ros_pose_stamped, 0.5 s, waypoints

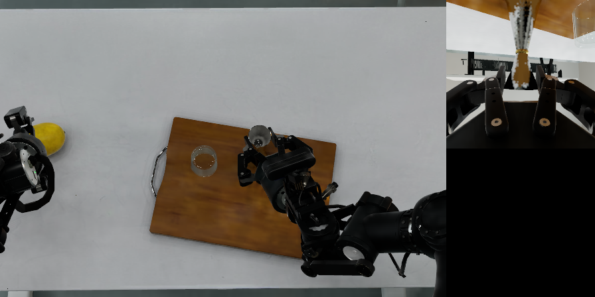R 467 -59 120, 80 30 -52, -35 94 0, 43. L 462 350 106, 48 10 -87, 82 28 49, 86. Camera 87 7 1209, 31 0 -95, 0 -100 0
right_pose: {position: {x: 0.4668, y: -0.0592, z: 0.1200}, orientation: {x: -0.153, y: 0.859, z: 0.088, w: 0.480}}
right_gripper: {position: 0.0428}
left_pose: {position: {x: 0.4621, y: 0.3497, z: 0.1056}, orientation: {x: 0.568, y: 0.783, z: 0.189, w: 0.171}}
left_gripper: {position: 0.0864}

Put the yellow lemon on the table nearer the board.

right_pose: {position: {x: 0.4644, y: -0.0588, z: 0.1167}, orientation: {x: -0.153, y: 0.862, z: 0.089, w: 0.476}}
right_gripper: {position: 0.0664}
left_pose: {position: {x: 0.4663, y: 0.3568, z: 0.1009}, orientation: {x: 0.565, y: 0.788, z: 0.190, w: 0.154}}
left_gripper: {position: 0.0873}
